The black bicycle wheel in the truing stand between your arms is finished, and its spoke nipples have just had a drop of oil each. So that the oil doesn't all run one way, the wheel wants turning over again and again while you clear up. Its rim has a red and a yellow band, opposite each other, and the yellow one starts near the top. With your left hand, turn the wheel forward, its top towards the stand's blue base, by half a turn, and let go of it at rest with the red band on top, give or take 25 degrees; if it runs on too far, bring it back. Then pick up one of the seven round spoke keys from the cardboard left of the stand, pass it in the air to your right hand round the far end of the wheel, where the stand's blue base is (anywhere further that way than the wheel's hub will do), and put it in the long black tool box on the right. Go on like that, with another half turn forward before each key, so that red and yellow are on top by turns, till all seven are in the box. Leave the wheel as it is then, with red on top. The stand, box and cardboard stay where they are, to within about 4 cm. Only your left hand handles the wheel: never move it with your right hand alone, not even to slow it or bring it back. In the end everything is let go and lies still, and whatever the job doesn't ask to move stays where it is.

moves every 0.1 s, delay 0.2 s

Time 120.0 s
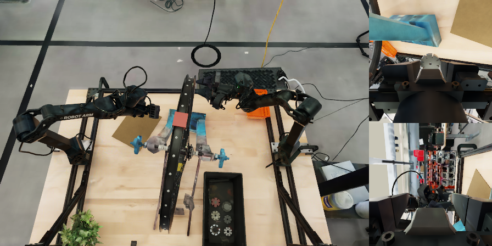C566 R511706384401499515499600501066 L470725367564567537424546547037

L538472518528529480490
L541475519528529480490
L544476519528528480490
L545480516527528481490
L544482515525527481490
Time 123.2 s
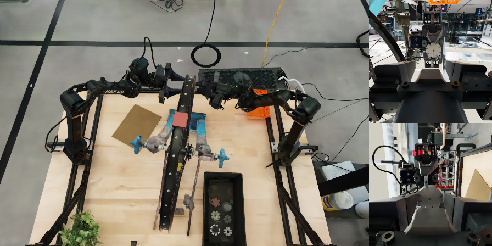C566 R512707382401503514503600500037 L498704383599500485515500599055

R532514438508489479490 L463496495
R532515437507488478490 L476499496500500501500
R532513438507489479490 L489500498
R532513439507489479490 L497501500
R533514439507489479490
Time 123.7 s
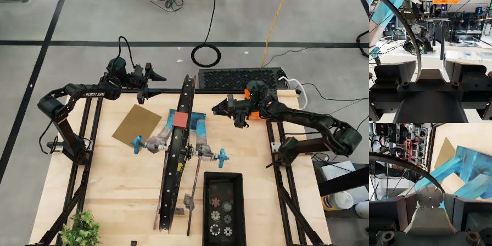C566 R531713354406535497534593516037 L479700380599500486514501599055

R532513439507489479490
R533512439507489479490
R533512439507489479490 L500502500
R531512439508487480490
R529512438508485480490
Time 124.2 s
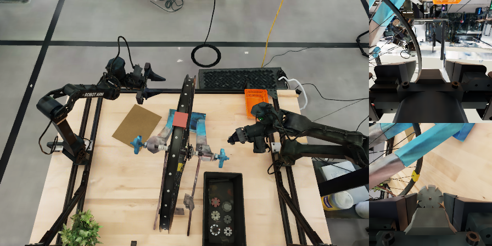C566 R548720323428568487560571537037 L479700380599500485515500599055

R517511437512477483490
R507510438515470485490
R492509447516463490490
R483506456515461494490
R477509463515460496490
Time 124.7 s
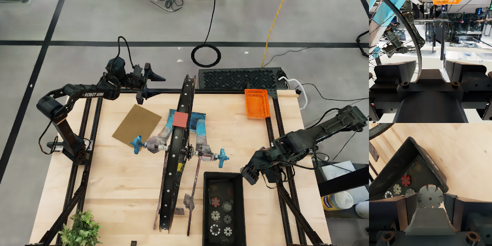C566 R557726293458589483556540573037 L479700380599500485515501599055

R475513465516461495490
R478534481516472487490
R482552495516484480490
R489550503512495482490
R493537503508498488490
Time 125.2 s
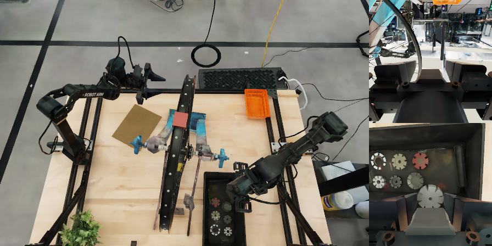C566 R547740278489599493506508600037 L479700380599500485515501599055

R496526502503500495490
R497519499
R499509499500500501514
R499502500500499500514
R500490500500500501513
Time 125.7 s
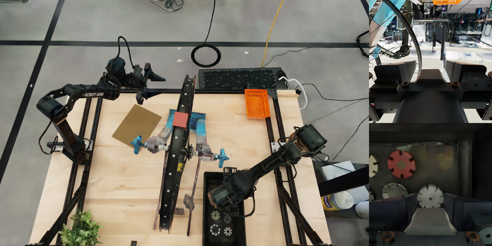C566 R545753279499600499505501600037 L479700380599500485515501599055

R499480499
R504460495494500510500
R508444492488500518500
R525442499487514516500
R538448509489527510500
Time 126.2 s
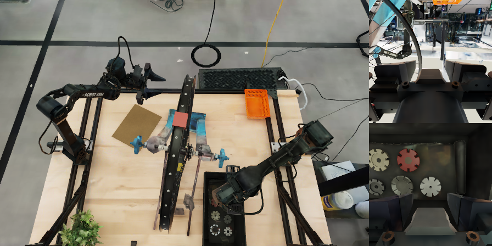C566 R547739278487599492504508600050 L479700380599500485515501599055

R547465519492536500500
R548476523494539495500
R536487518497530494500
R524491512498520496500
R510495505499508498500
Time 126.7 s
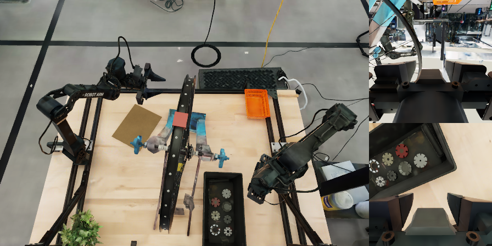C566 R567722285480598491556519581050 L479700380599500485515501599055

R502496501
hold
hold
hold
hold
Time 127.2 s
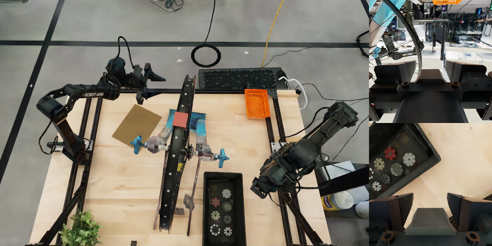C566 R569720287480598492561518577050 L479700380599500485515501599055

hold
hold
hold
hold
hold
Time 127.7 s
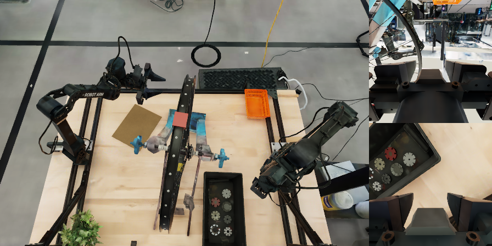C566 R569720287480598492561518577050 L479700380599500485515501599055

hold
hold
hold
hold
hold
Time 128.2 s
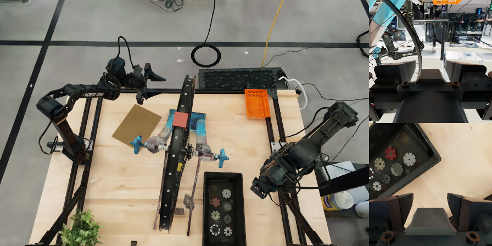C566 R569720287480598492561518577050 L479700380599500485515501599055

done
